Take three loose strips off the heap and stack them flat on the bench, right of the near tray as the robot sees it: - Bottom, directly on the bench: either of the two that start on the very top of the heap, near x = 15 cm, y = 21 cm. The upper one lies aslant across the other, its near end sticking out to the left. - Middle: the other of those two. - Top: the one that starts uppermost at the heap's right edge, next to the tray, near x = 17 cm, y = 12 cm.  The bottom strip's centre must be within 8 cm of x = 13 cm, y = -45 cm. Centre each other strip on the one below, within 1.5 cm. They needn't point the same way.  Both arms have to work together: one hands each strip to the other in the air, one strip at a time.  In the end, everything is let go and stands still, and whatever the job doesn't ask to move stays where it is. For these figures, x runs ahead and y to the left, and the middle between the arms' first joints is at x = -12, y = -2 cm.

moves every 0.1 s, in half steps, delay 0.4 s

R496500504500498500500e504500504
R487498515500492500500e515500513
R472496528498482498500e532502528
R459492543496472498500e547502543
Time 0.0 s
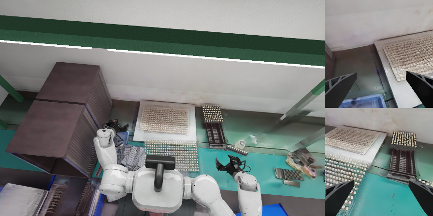C557 R607804348477558578596501527089e594734231 L433804415529559576594500465090e437797296

R446488554496464496500e559502560
R436486561496460494500e564500574
R423482566495454492500e567496587
R413478567495450490500e566494603
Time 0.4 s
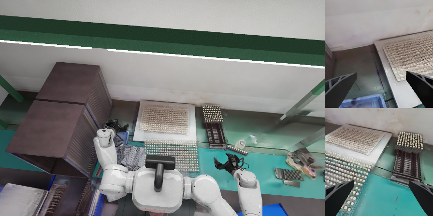C557 R604804350473559576594501533089e597734233 L433804415529559576594500465090e437797296

R404474563495446488500e561490616
R398472558495444488500e551484627
R392470552495444486500e540480635
R389470542495446482500e526476638
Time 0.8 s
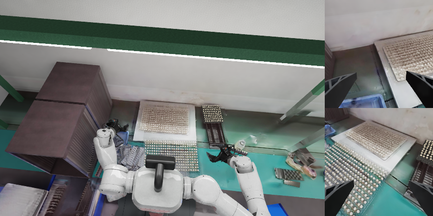C557 R588802363452564560579500562089e611734251 L433804415529559576594500465090e437797296

R388468534495446482500e512472639
R387470522495446482500e498472639
R393472516497450482500e484466632
R400474507497454482500e475464620
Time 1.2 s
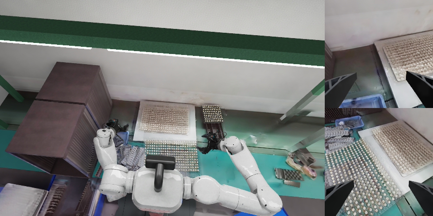C557 R570797373440570539553498585089e620731273 L433804415529559576594500465090e437797296

R410478499497460482500e466466607
R417478496499464482500e463470593
R429480493499468484500e462474577
R443484492499476488500e466478561
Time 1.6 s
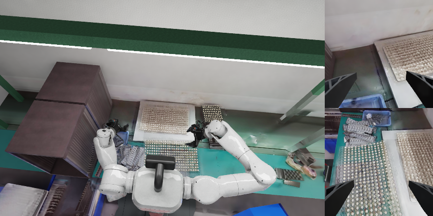C557 R545790378441580510513498599089e620724303 L433804415529559576594500465090e437797296

R459490493499482492500e473482542
R476494496500490496500e484490523
R490496499e493496509
hold
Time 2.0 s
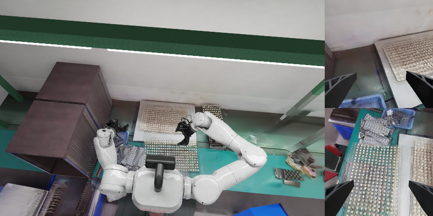C557 R531787377449586496491500600089e613719320 L433804415529559576594500465090e437797296

hold
hold
hold
L500498500e496500498
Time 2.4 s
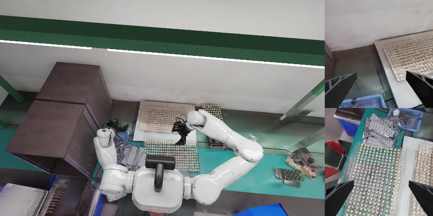C557 R525786375453588492483500599089e610717326 L433804415529559576594500465090e437797296

L500496504502502504500e484498495
L498494506505504510500e467494488
L503492508507506514500e453490483
L506492506507510518500e438484480
L512496503507512518500e428478477
L518504499505510518500e422470476
L523514492503510516500e418462476
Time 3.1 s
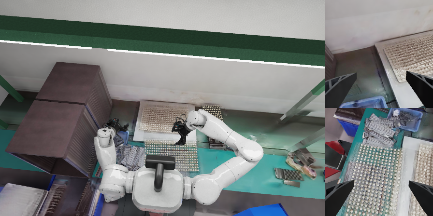C557 R525786376453588492483500599089e610717326 L433803416528558577593502464090e434796296

L529524484499512514500e416456478
L528538474495512512500e418450482
L526548468493510511500e423444484
L519558458489506509500e427440489
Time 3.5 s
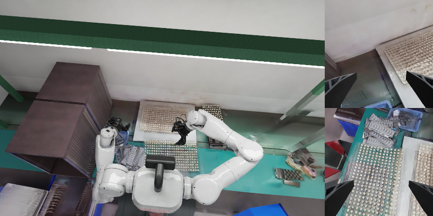C557 R525786376453588492483500599089e610717326 L437802418527556579590516459090e419791291

L513562453485504509500e433440493
L506562449483502509500e444444498
L500558452484500507500e454448501
L497550456486500507500e462456503
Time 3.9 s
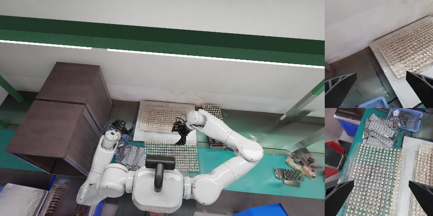C557 R525786376453588492483500599089e610717326 L442809413528559576586520453090e403781288

L493540462488500507500e474466504
L496524476492500505500e484480503
L499512490e494490502
L500502496
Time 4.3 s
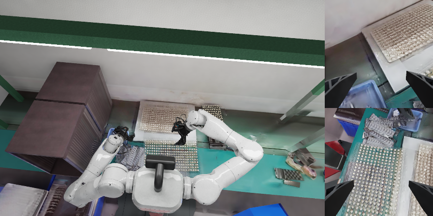C557 R525786376453588492483500599089e610717326 L443820404525568569585519451090e393771287

hold
hold
hold
L502500502e498500504
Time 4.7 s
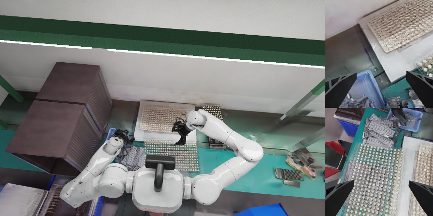C557 R525786376453588492483500599089e610717326 L443825400523572566585519450090e390767287

L512502505500498498500e501504510
L529504508502496496500e505510518
L541506511502496496500e508514527
L555506510500496494500e511518537
L563506511500494494500e513520545
L569510507498494496500e516520551
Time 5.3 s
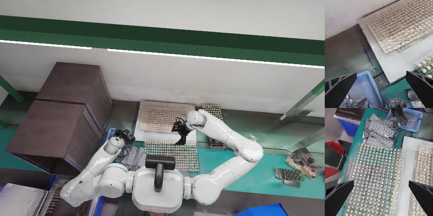C557 R525786376453588492483500599089e610717326 L444825401522571566586518452090e390768289

L570510503496494500500e518518559
L568510499496496504500e519514563
L564510495497498508500e519510565
L551512490497500512500e519504565
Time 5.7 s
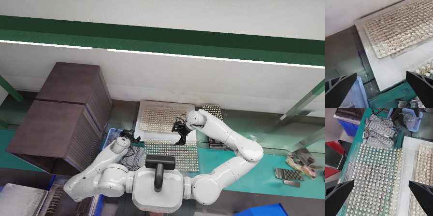C557 R525785376453588492483500599089e610717326 L454827402521571567588516456090e391770296

L541510487497502516500e517500563
L529510484497502520500e517496561
L519506485500502522500e516492559
L509504487500504524500e514488553
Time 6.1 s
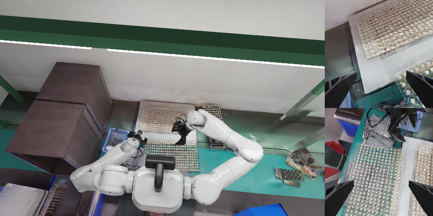C557 R525785376453588492483500599089e610717326 L465831400514575565589519459090e395772308

L501500492500504522500e513488547
L498498496501504518500e511488537
L498498498503502514500e508490527
L500498498503502508500e507496518
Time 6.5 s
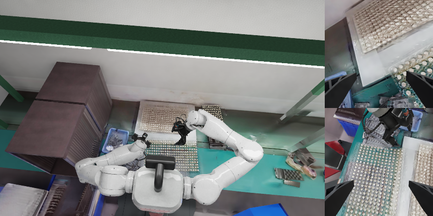C557 R525785376453588492483500599089e610717326 L468834396501578563585533458090e397771320

L506498500e505500508
L506498500
L506500500
L506500500
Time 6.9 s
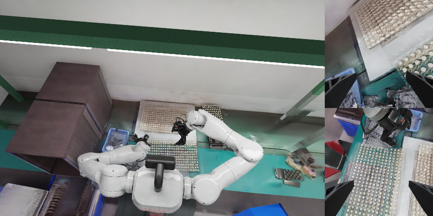C557 R525785376453588492483500599089e610717326 L466834395492577563579544457090e399769326

L506500500
hold
hold
L508498497498500498500e502500506
L527496488495500492500e505494516
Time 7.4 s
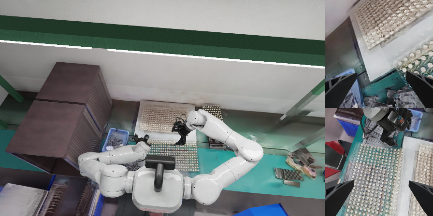C557 R525785376453588492483500599089e610717326 L466834395492577564579544457090e399768327

L554494474493500482500e508486531
L571490459490500479500e511476545
L570488447486498479500e514464555
L559490433481496481500e517454561
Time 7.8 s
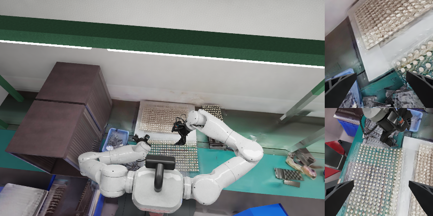C557 R525785376453588492483500599089e610717326 L468834394493578563579542456090e399768328

L535492425479494487500e517442563
L502496422478488498500e517432563
L468498420477484508500e518426559
L442496426479480514500e516422549
